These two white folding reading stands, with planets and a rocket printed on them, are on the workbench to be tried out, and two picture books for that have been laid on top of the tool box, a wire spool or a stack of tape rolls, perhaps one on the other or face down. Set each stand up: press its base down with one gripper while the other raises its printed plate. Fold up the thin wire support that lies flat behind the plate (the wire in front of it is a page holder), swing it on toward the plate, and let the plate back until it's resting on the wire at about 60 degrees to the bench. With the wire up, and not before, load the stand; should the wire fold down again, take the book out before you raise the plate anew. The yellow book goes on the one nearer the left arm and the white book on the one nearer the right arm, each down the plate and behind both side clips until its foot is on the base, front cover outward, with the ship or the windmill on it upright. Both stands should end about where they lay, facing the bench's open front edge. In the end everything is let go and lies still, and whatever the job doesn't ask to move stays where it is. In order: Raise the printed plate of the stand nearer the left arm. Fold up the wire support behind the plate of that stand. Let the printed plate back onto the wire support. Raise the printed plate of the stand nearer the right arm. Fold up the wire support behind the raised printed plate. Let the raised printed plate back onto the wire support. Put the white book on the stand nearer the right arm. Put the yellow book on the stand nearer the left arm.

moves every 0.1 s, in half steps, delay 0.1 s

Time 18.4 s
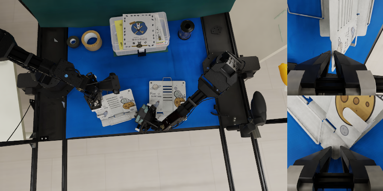C578 R488733273432565533543500590012 L447693287498600498525499403004

R504512504 L529478410510506497497
R504512504 L527488422504506496497
R504512504 L519494437502506498497
R504512504 L511498461500504498514
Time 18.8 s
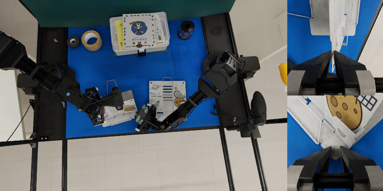C578 R488733272432565533543500590012 L451689274498600505524506403003

R503514506 L508500477500504498514
R504512504 L505496486498504498518
R503514506 L505490490498502498510
R504512504 L502474500494502496505
